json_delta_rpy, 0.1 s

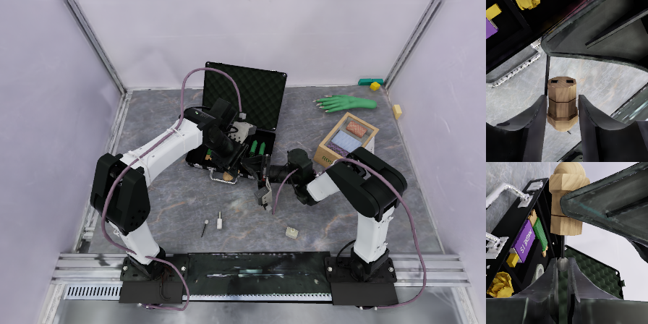R 308 36 105, 12 99 -12, 19 10 98, 10. L 278 73 121, 6 -40 -91, -66 -70 27, 30. Camera -112 15 859, 49 3 -87, 1 -100 -3

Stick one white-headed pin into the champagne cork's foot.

{"right": {"position": {"x": -1.9, "y": 1.0, "z": -0.2}, "rotation": {"roll": 0.1, "pitch": 0.0, "yaw": 0.5}, "grip": 0.00}, "left": {"rotation": {"roll": -0.1, "pitch": -0.1, "yaw": 0.0}, "grip": 0.00}}
